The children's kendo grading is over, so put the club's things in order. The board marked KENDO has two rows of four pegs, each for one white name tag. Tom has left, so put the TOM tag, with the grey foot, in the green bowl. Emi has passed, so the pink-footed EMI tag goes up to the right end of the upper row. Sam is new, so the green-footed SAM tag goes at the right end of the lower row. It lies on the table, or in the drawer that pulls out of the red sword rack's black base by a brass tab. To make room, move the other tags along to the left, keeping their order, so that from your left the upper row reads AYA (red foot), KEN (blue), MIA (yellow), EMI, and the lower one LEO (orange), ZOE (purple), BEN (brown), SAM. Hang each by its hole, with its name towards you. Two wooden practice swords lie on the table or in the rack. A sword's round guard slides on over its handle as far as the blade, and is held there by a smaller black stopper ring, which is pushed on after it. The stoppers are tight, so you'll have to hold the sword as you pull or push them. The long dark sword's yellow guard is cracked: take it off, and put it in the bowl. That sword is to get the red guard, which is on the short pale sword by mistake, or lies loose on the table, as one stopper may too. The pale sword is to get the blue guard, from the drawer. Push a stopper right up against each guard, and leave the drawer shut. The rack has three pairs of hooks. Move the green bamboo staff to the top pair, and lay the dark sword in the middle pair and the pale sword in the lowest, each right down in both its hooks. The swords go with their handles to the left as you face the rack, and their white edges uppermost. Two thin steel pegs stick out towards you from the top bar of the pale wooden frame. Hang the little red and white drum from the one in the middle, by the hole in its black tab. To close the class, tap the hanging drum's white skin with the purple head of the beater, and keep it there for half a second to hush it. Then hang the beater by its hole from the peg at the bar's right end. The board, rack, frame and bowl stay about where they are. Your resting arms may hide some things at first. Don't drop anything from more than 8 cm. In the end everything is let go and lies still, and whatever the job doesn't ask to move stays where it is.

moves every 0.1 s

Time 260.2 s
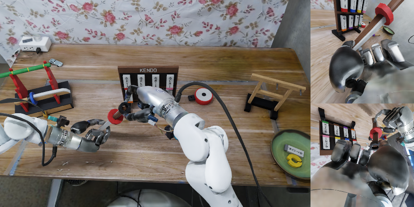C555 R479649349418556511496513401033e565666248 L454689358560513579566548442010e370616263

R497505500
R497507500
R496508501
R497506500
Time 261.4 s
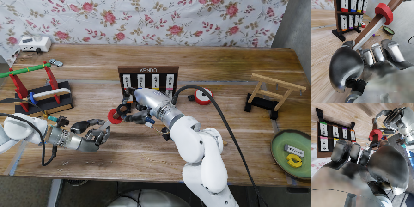C555 R477652350418556511495513401033e565667247 L454689358560513579566548442010e370616263

R489519503
R490518502
R493512501
R495509501
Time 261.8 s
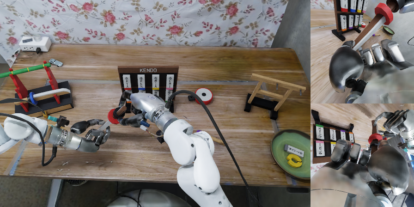C555 R473659351418556511496513401033e563667245 L454689358560513579566548442010e370616263

R495508502
R495509501
R496506501
R497505501
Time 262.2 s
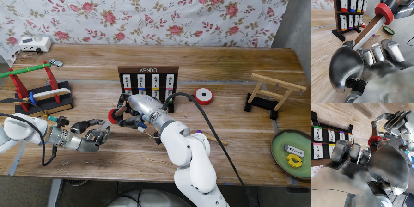C555 R471662351418556511496513401033e563667245 L454689358560513579566548442010e370616263

R497505501
R496506502
R496506502
R497505501
